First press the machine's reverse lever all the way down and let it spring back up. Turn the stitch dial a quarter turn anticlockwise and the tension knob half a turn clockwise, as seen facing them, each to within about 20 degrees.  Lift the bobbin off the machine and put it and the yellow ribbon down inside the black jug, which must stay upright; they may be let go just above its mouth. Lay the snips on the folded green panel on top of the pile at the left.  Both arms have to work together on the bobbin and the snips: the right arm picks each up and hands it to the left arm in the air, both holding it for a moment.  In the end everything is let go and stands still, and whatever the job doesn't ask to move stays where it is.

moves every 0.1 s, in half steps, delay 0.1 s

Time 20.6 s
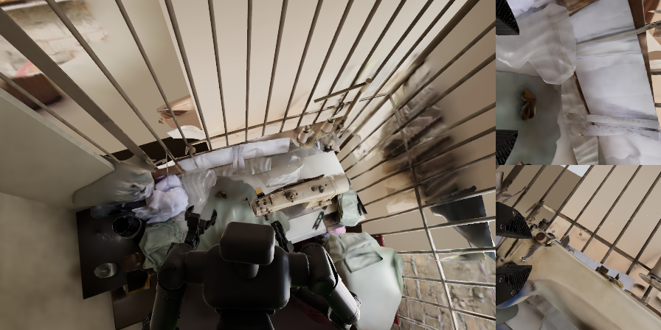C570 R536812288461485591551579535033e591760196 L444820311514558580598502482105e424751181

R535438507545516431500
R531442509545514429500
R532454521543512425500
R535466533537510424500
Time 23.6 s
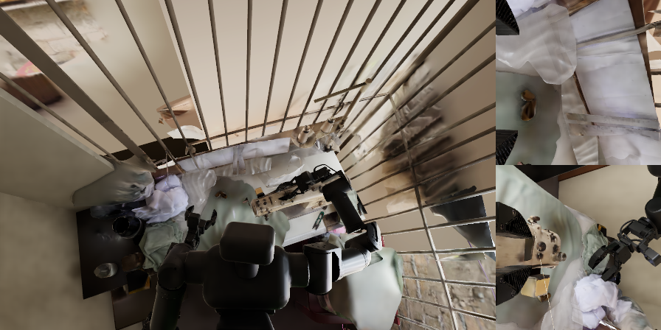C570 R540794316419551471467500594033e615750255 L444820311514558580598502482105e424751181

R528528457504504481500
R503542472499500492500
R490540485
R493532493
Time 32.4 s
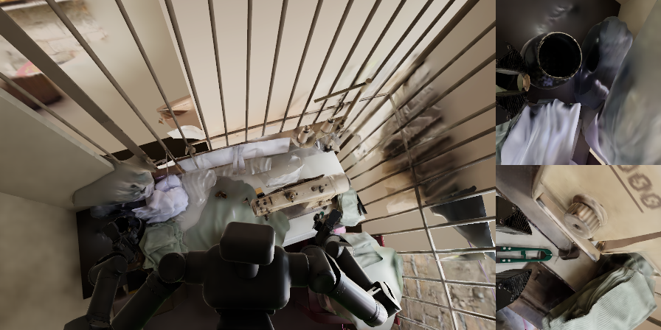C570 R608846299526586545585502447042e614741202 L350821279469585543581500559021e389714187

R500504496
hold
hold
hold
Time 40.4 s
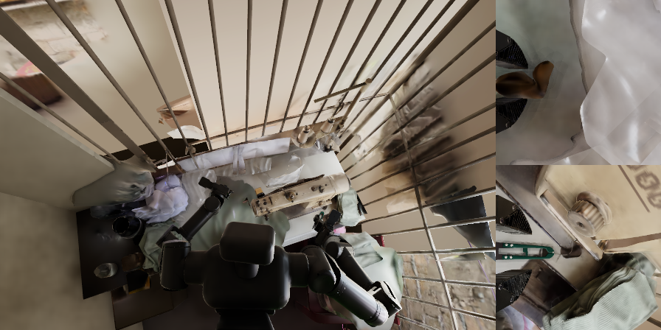C570 R609847298526586544586500449043e614740203 L464856333495599512546491588034e420778256

L425428449519496490490
L413426438509494493490
L403426439505494493490
L403426439506494495490
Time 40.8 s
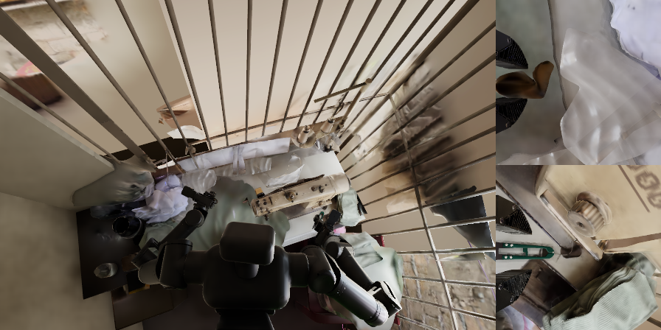C570 R609847298526586544586500449043e614740203 L448839323503597526542475587034e398767237

L399426438504494498490
L401428436502494496490
L397430436504494498490
L395430436504496502490
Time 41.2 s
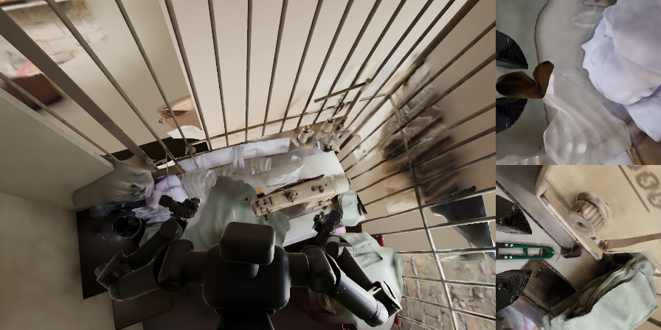C570 R609847298526586544586500449043e614740203 L428824311507595529536470588034e381746222

L387442433505498510490
L377448438507500513490
L370464443511504525490
L362474450513508533490
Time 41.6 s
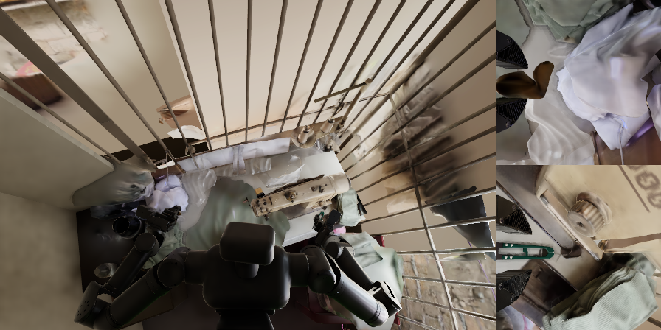C570 R609847298526586544586500449043e614740203 L410814301504594533538468587034e381728202

L364494449514512543490
L361506454515514551490
L371522455516518555490e538474458
L371532459516522561490e537498468
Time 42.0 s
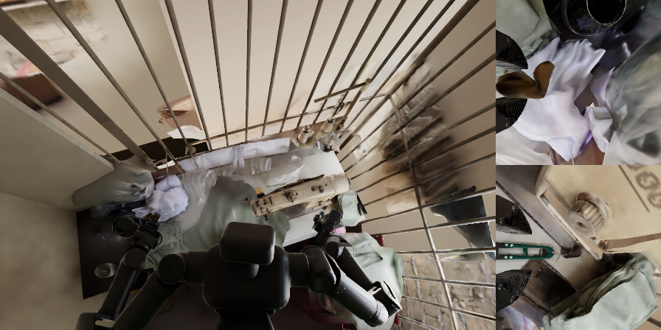C570 R609847298526586544586500449043e614740203 L379811292476584548558473577034e391719186

L381542460516522561490
L386544463518522558490
L413538473513516545490
L437532476507508531490
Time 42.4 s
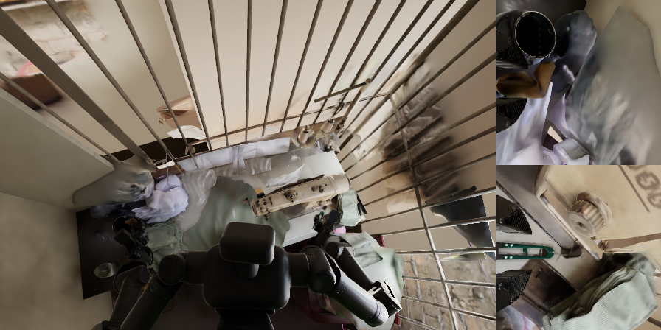C570 R609847298526586544586500449043e614740203 L356816287455562564577492563033e398723181

L469514491506504516490
L489508495
hold
hold
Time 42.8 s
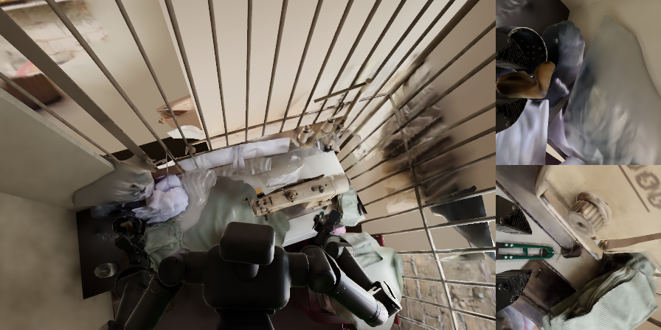C570 R609847298526586544586500449043e614740203 L348820284449553568580500560033e400729181

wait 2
L469506507
L435514515
L412518523
L406522526
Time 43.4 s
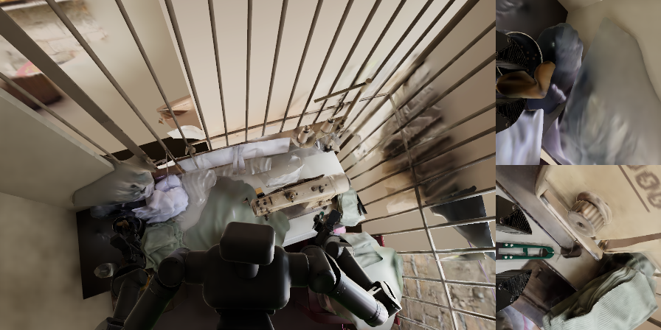C570 R609847298526586544586500449043e614740203 L340822286450553568580500559033e398731184

L434530519
L461538512500500500483
L488544505500500498484
L494540503500500500484
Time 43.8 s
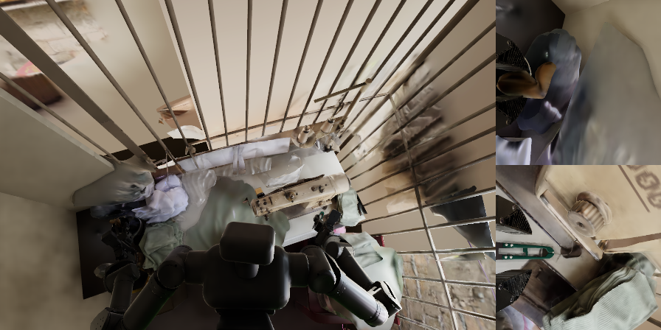C570 R609847298526586544586500449043e614740203 L329829289450553568580500560029e394738191

L500524504500500500520
L500508500500500500520
L500500502500500500516
L500500500500500500507
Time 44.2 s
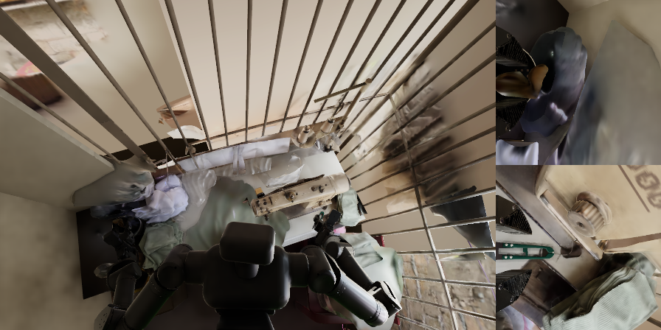C570 R609847298526586544586500449043e614740203 L329833289450553568580500560043e394741193

hold
hold
hold
hold
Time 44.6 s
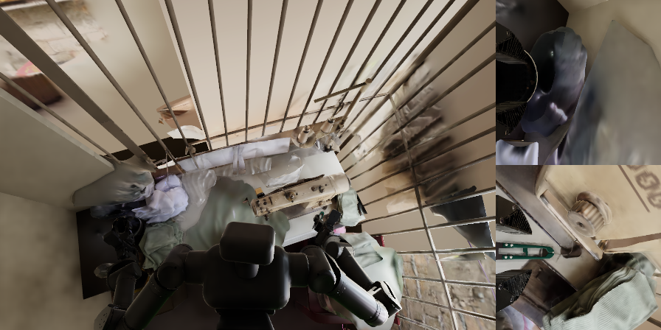C570 R609847298526586544586500449043e614740203 L329833289450553568580500559047e394741193

hold
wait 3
R502524504
R505548508500502500500
R503558506
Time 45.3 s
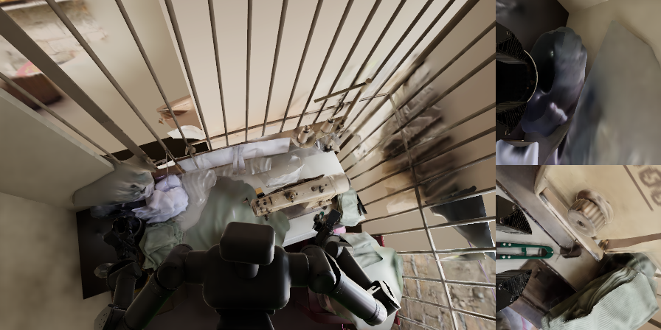C570 R609850298526586545586500449043e613742204 L329833289450553568580500559047e394741193

R501556508500504500500
R503542508
R501532506
R500516504
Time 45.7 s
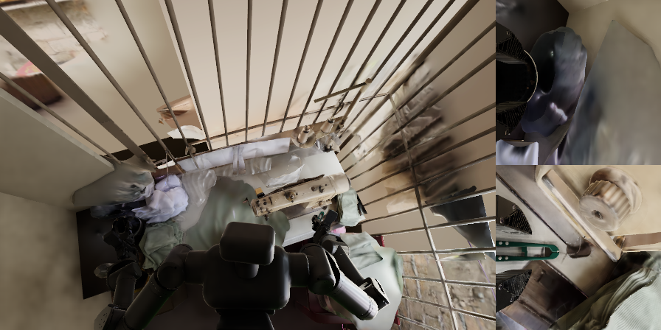C570 R610860300527586544585500447043e610750206 L329833289450553568580500559047e394741193

R498506500
hold
hold
R498500500500500502464
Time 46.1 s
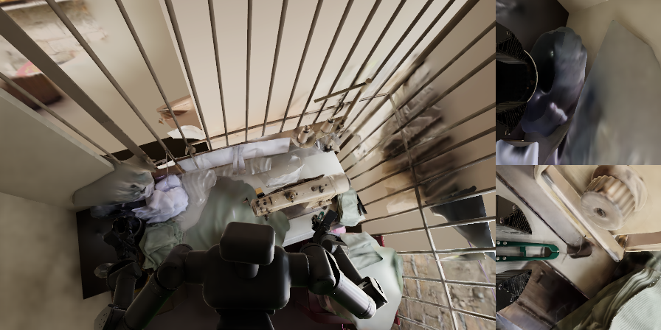C570 R610861300528586544585500447043e609751206 L329833289450553568580500559047e394741193

R498500500500500502464
R500500500500500500473
R500500500500500500490
R500500500500500500492
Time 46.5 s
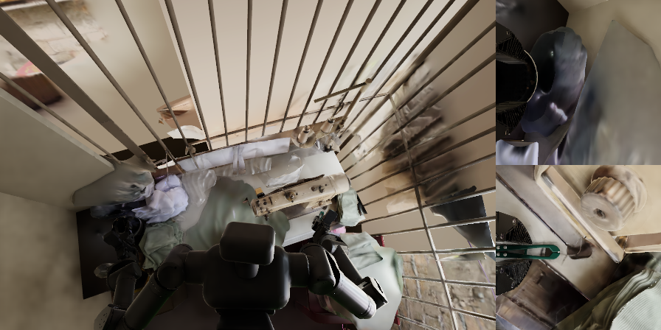C570 R610861300527586544585500447017e609751206 L329833289450553568580500559047e394741193

R500500500500500500492
R500500500500500500492
R495472492 L507478493
R490442485 L517456486
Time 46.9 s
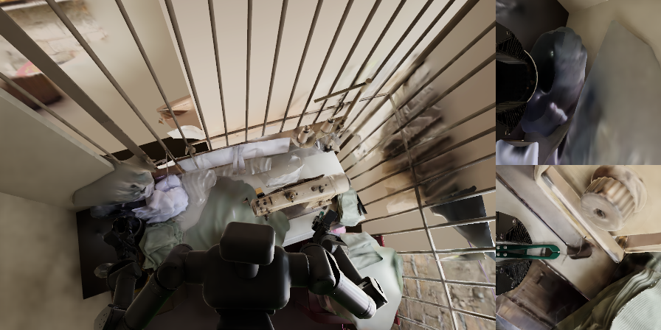C570 R610860299527586544585500447017e609750206 L329832289450553568580500559047e394740192

R464430482502512500490 L536436476498506502500
R441436478504522500490 L554428473498512504500
R392454469510534503490 L579442482497530512500
R368462465514542501490 L596460492496546519500
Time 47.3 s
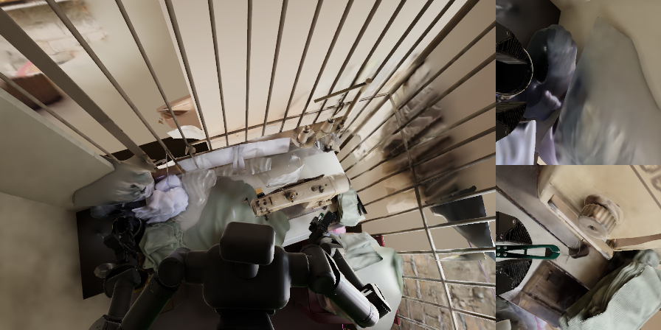C570 R604849296532585542580500440017e608747200 L336822286452553570583501556047e395730186

R341474460519518510490 L606476497496554519500
R346470465525492514490 L606482497496554519500e509470485
R356476448527464513490 L606484499496554519500e507474489
R353478440530444515490 L607482501496554519500
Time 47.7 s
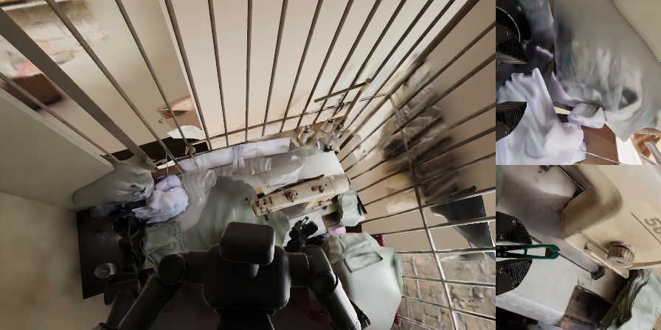C570 R579841290536578550571511431017e590753188 L357815287474549583597516521047e397722182

R362482431529436513490e510434459 L607480501496554520500
R366484431529436511490e507454473 L607480503498554520500
R369484433529436511490 L607478503498554518500
R367482437531436511490 L607478503496556519500
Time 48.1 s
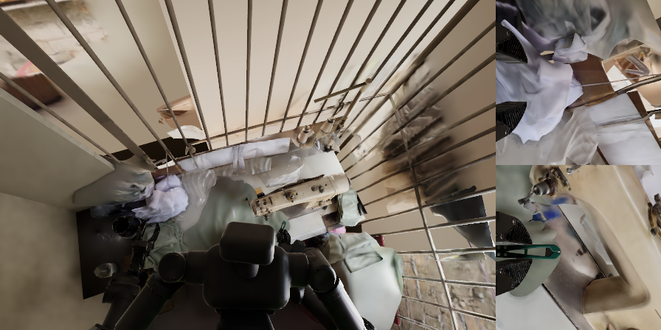C570 R545833279495561579592534480017e591742180 L382810287504549587592532477047e395715182

R366480449533434505490 L607478505496556520500
R364480463534432501490 L607476505498556520500
R365478494537430490490e497546528 L607478503498556520500
R365478518540430482490e496552539 L605478504496556520500
